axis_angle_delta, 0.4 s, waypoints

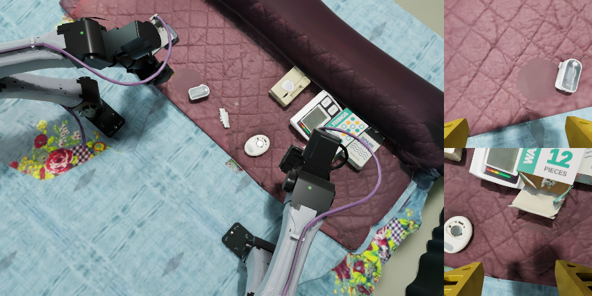R 246 -233 160, 37 7 -93, 20 -98 1, 50. L 205 207 162, 49 -9 -86, -20 -98 0, 71. Camera 34 -156 1038, 12 11 -99, 67 -75 0

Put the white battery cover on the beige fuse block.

done
